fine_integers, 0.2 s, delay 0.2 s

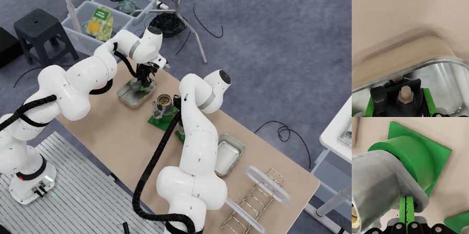R 610 62 93, -29 51 -81, 39 -71 -59, 0. L 642 327 40, -28 13 -95, -43 -90 0, 50. Camera -37 -475 1303, 42 35 -83, 64 -77 0
60962,6227,9261,-24445,-6340,2171,0,64204,32721,3973,-29611,6769,4753,4996

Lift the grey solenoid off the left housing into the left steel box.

60961,6230,8564,-24468,-6380,2177,27,64266,32871,2708,-29611,6752,4719,981
